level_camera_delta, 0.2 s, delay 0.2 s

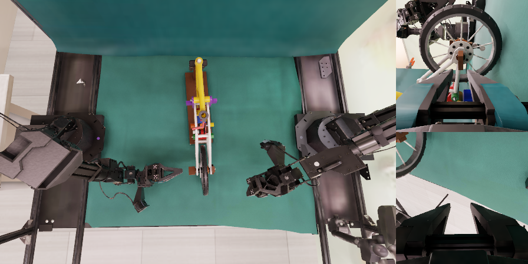R 188 670 -48, -46 81 -35, 87 49 -1, 29. L -52 707 21, 100 1 7, -1 100 -4, 20. Camera 793, 2 97 22, 100 -2 0

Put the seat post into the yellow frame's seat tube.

R552535513505509466500 L500500500500500500501
